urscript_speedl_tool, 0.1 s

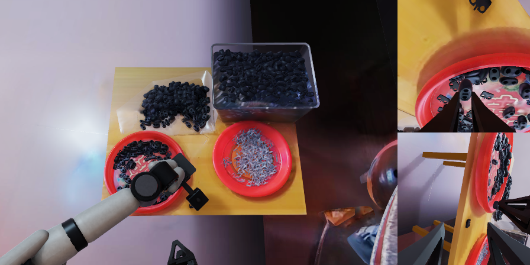R -60 924 23, -32 53 79, -19 -85 49, 45. L -73 923 213, -4 99 10, -72 4 -69, 12. Camera 980, -1 93 36, 100 1 0

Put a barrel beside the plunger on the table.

speedl(in_tool([0.000, 0.000, 0.000, 0.00, 0.00, 0.00]), a=5) # right
rq_move(128) # right
speedl(in_tool([0.140, 0.007, -0.006, -0.13, 0.13, -1.16]), a=5) # left
rq_move(229) # left
